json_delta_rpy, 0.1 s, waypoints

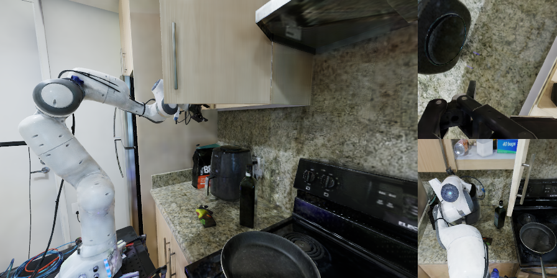R 595 72 554, 91 3 -40, 38 30 88, 88. Camera -45 -742 539, 62 78 -13, 78 -62 -1

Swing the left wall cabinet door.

{"arm": {"position": {"x": 9.5, "y": -4.0, "z": 4.8}, "rotation": {"roll": 3.0, "pitch": -1.7, "yaw": -1.4}}}
